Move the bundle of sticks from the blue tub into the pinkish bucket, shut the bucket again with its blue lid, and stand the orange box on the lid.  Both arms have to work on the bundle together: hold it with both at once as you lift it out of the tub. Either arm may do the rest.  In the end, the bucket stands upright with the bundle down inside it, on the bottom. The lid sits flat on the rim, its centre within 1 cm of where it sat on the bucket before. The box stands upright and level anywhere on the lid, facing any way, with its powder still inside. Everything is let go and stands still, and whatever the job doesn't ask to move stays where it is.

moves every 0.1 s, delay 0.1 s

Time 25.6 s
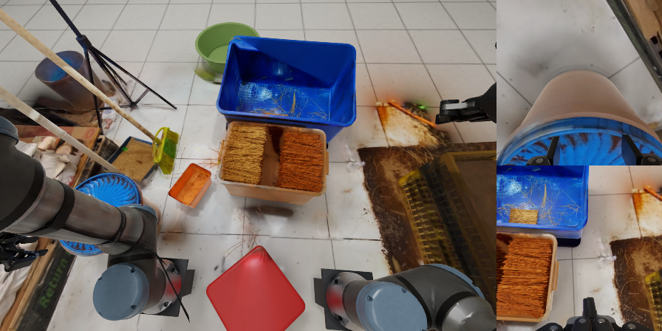C563 R599589321506588547600498491000 L328674266517596522422499563060

L500502498
hold
hold
hold
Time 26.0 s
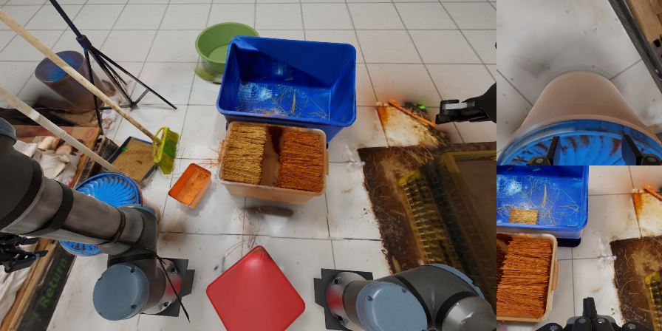C563 R599589321506588547600498491000 L328674266517596521422500562060

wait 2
R497499503500499500500
R489497511499495499500
R475494523498488498500
R457490538496480497500
R437488554494472496500
R415488568493464495500
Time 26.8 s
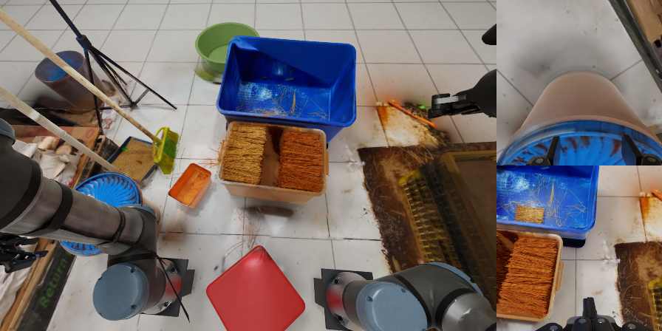C563 R592588328502589545600496502000 L328674266517596521422500562060

R392491579492457494500
R410495564494465495500
R392500568494460495500
R371508571493454495500
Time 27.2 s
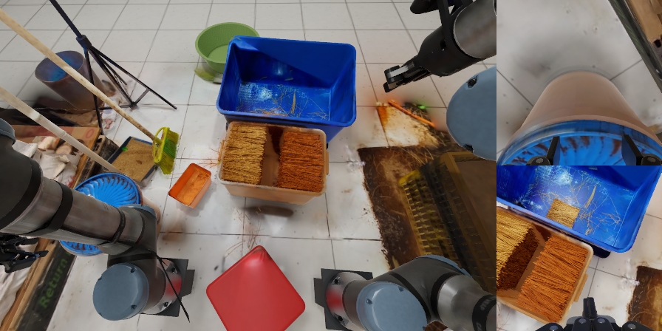C563 R570586345493592539594493534000 L328674266517596521422500562060

R393508557495462496500
R367516560494455496500
R399514543496467497500
R370525545496459497500
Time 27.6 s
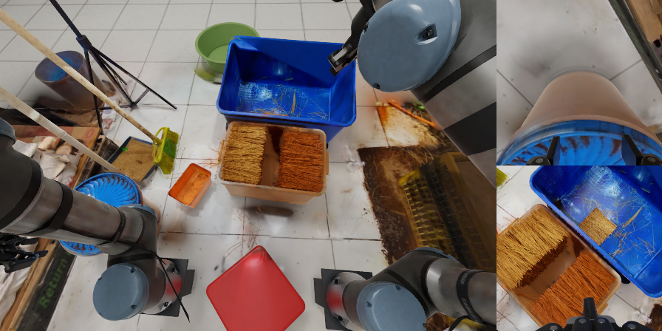C563 R542588360484594530576492564000 L328674266517596521422500562060

R399521533497468498500
R366534534496459497500
R395528524497468498500
R361543522496459498500
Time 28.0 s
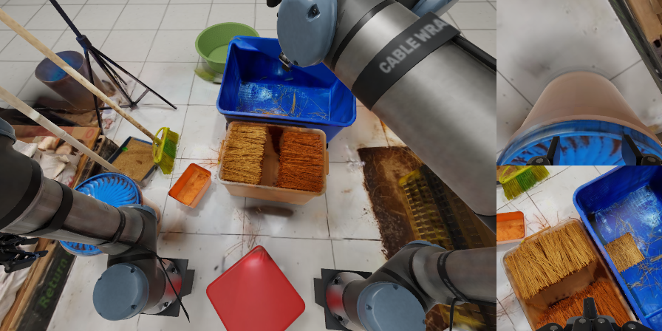C563 R514594369479595521554493584000 L328674266517596521422500562060

R391535515497468499500
R358553509496459499500
R390543505497468499500
R359561496497459500500
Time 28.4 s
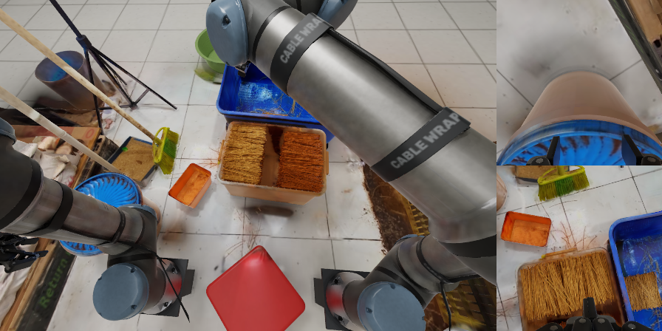C563 R484604372475596511526495597000 L328674266517596521422500562060

R392549494498468500500
R364567482497460501500
R396553484498469501500
R372572470497462501500
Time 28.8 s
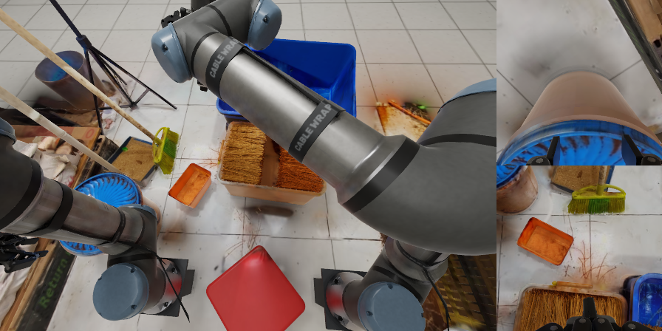C563 R455617371473596501496498600000 L328674266517596521422500562060

R402557475498471501500
R382574460497464502500
R411558467498472501500
R395574453497466502500
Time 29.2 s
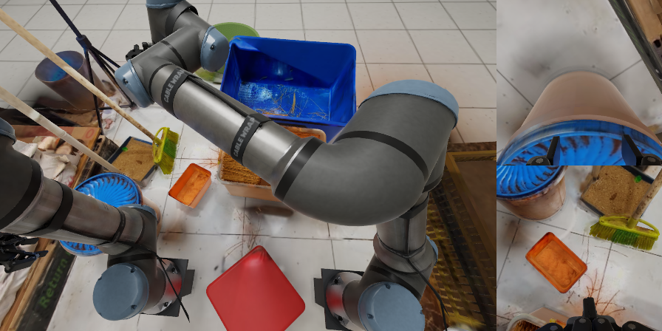C563 R429633364473596492469499595000 L328674266517596521422500562060

R422558462498474502500
R410572449497470503500
R406581439497467503500
R424566449498474503500
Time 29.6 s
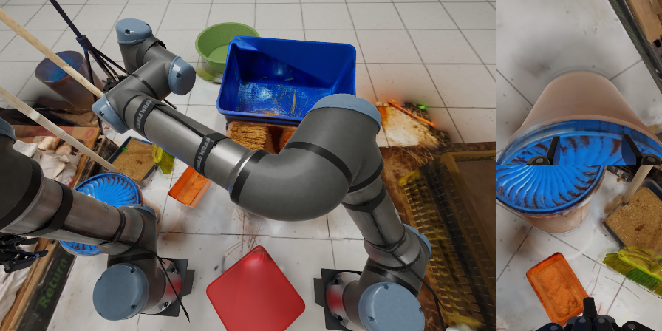C563 R408649353474595483447501585000 L328674266517596521422500562060

R425570443498473503500
R433567444498475503500
R441562447498477503500
R454550456498481502500
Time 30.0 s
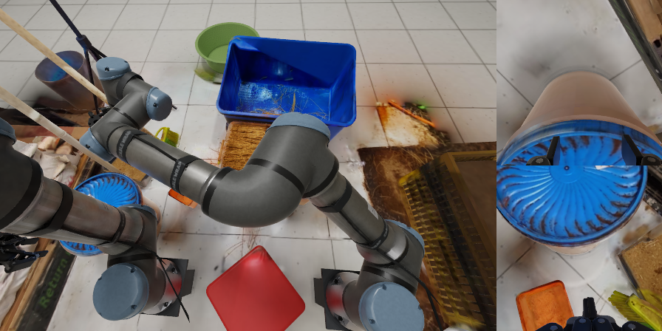C563 R390665340476594476429500571000 L328674266517596521422500562060

R469534470498487502500
R482520482499492501500
R491511490499496501500
R496506495
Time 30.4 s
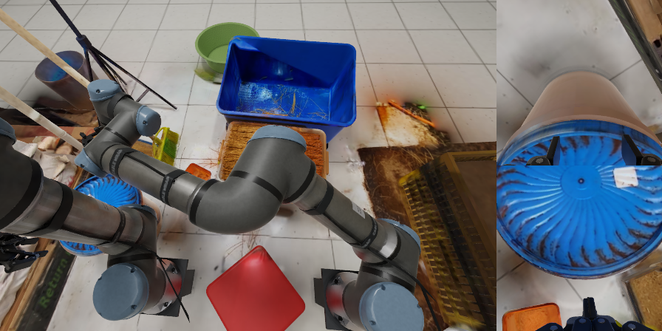C563 R383673333478593472422500563000 L328674266517596521422500562060

R498503497
R499502498
R499502499
hold
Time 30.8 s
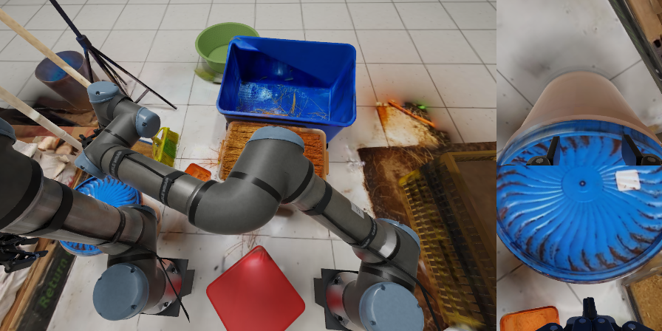C563 R382673333477593472422500563000 L328674266517596521422500562060

hold
hold
hold
hold
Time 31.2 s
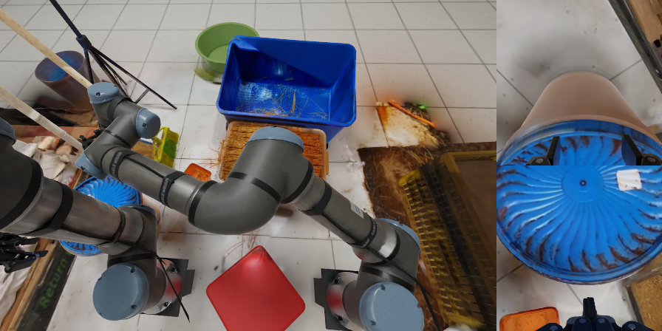C563 R382674333477593472422500563000 L328674266517596521422500562060

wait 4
R501506500 L501505501
R501511500 L501511501
R501517499 L502517501
R501521499 L502521501
R501523499 L502522501
R500523499 L502522501
